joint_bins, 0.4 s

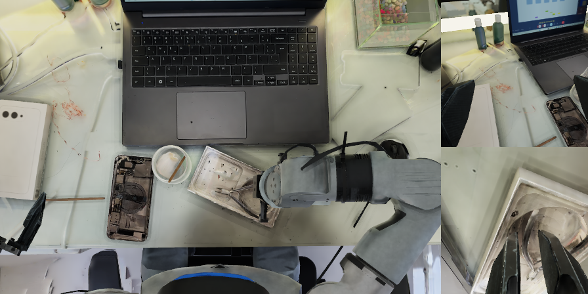R joints -90 -55 78 -38 -82 -72 9, 168 -74 22, 0 15 -99, -100 5 1, 15. L joints 15 46 93 -44 -38 81 -79, 166 283 188, 89 -37 -28, -37 -93 4, 82. Camera 161 6 862, 9 -1 -100, 0 -100 1

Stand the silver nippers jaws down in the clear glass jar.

126 130 129 129 131 128 132 0 128 128 128 128 128 128 128 255
